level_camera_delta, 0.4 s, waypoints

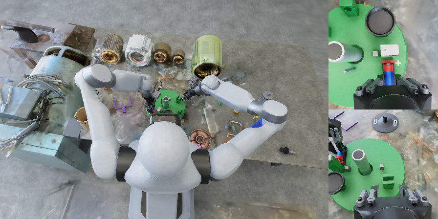R 137 1152 702, -42 87 27, 55 0 84, 47. L -65 1216 635, 13 99 -7, -51 1 -86, 22. Camera 1291, 1 89 46, 100 -1 0

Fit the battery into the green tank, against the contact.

R500500500500500500501 L497510500508500514478
